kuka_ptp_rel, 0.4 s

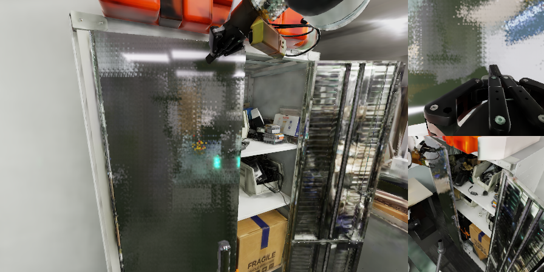R joints 17 -22 1 -124 -4 164 2, 602 197 663, 84 26 -48, -29 96 0, 0. Camera 162 450 545, 86 -46 -21, -47 -88 0

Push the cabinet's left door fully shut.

PTP_REL {A1 0.38, A2 3.38, A3 -1.17, A4 2.86, A5 -0.07, A6 0.57, A7 -0.40}
GRIP(0.3)
